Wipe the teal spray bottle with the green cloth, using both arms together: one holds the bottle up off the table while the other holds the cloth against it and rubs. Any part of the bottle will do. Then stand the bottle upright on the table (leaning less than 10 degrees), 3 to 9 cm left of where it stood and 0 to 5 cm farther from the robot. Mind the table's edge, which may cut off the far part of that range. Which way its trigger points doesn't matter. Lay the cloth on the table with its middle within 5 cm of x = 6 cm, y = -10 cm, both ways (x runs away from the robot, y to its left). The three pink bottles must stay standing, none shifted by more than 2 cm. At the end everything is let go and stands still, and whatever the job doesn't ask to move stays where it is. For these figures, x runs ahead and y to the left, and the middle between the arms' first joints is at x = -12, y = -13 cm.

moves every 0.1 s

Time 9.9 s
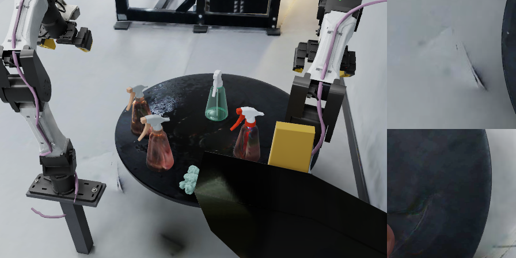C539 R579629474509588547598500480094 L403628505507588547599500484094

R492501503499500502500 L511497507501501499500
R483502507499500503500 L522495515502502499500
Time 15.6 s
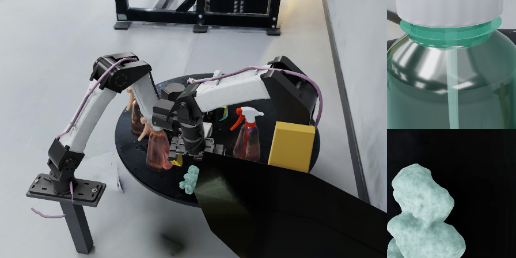C539 R497687443511598516598493479094 L514687523582510557557500418094

R488514501500498506500 L510493507
R489507501500498505500 L506498505
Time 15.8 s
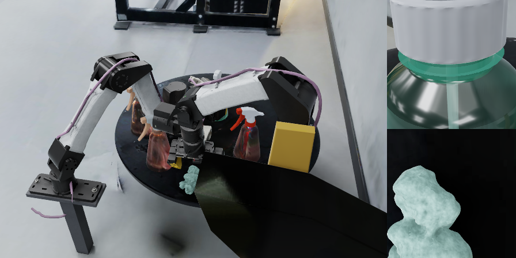C539 R497690443509598517598494480094 L516685525582507557557501418094

R491502501499498505500 L504500503
R494501500499498504500 L503500503
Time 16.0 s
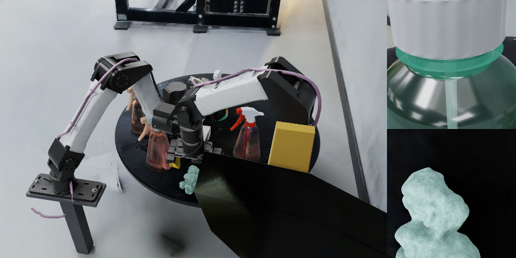C539 R496690443507598517598496480094 L516686524582508557557501418094

R495501499499498503500 L503499503
R496501498499498503500 L503499503
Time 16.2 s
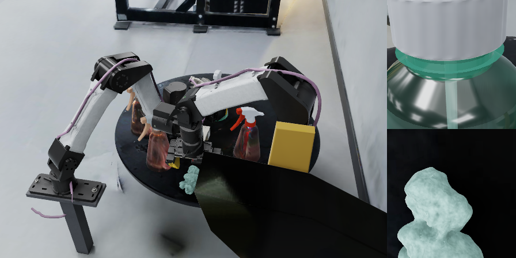C539 R495690443507598517598497480094 L516686525582508557557501418094

R497500498499498502500 L503499503
R498500499 L502500502
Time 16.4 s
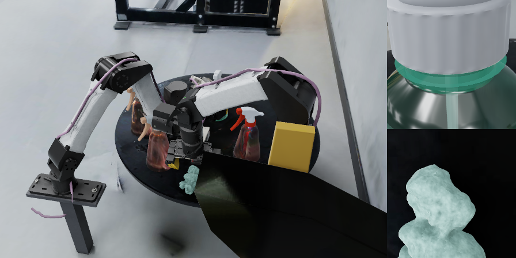C539 R495691443506598517598497481094 L517685525582507557557501418094

R498499499
hold
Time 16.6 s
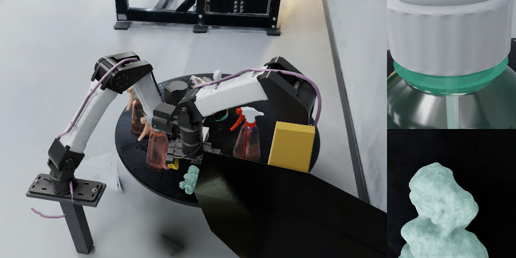C539 R495691443505599516598498482094 L517686525582508557557501418094

hold
hold
